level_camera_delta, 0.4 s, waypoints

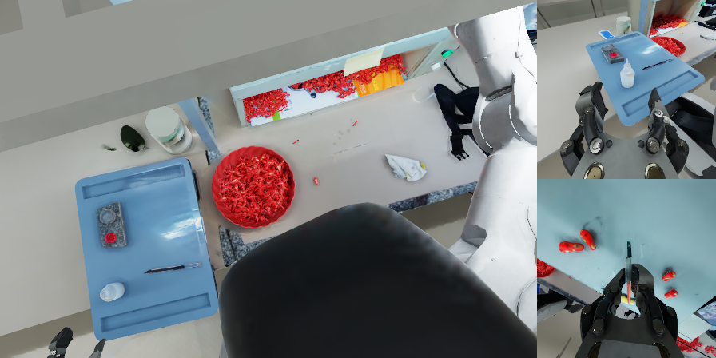R 249 724 555, -32 91 26, 60 -1 80, 9. L -421 823 -217, 26 26 93, 96 0 -27, 74. Camera 1040, 0 98 18, 100 0 0

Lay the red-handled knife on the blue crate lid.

R388482395503464501491 L500500500500500500501
